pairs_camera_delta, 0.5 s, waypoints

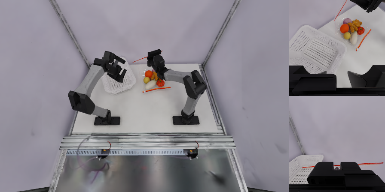R 28 -300 1015, -40 -75 52, 92 -35 21, 0. L -197 -125 949, 34 9 94, 79 52 -33, 74. Camera 955, -2 -51 -86

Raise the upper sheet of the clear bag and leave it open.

R: position x=-43 y=-68 z=+55 rotation rx=-1.5 ry=+1.5 rz=-2.0 | L: position x=+0 y=+0 z=+0 rotation rx=-0.1 ry=-0.3 rz=-0.3
